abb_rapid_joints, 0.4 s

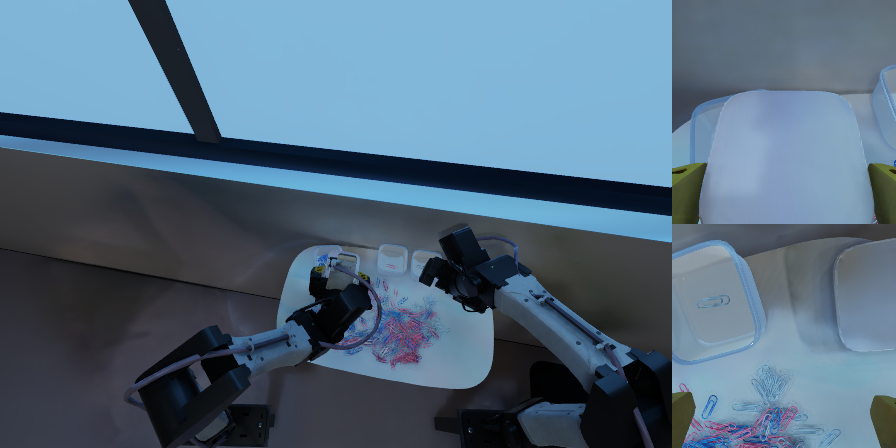R joints 24 89 58 -46 7 49, 295 -200 84, 26 -2 -96, -43 -90 -10, 94. L joints -53 98 42 15 -37 -26, 322 54 81, 84 -11 -53, -15 -99 -4, 79. Camera 27 55 898, 46 2 -89, 2 -100 -1
T_ROB_R: MoveAbsJ [23.7,89.2,58.2,-45.6,7.3,49.3], vmax, fine, tool0;
T_ROB_R: g_MoveTo 93.6;
T_ROB_L: MoveAbsJ [-53.0,98.1,41.8,14.7,-36.8,-25.9], vmax, fine, tool0;
T_ROB_L: g_MoveTo 79.0;

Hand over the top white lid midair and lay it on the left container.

T_ROB_R: MoveAbsJ [18.8,79.4,41.8,-27.5,19.2,36.4], vmax, fine, tool0;
T_ROB_R: g_MoveTo 94.0;
T_ROB_L: MoveAbsJ [-49.5,102.8,46.5,11.8,-43.4,-34.0], vmax, fine, tool0;
T_ROB_L: g_MoveTo 75.7;
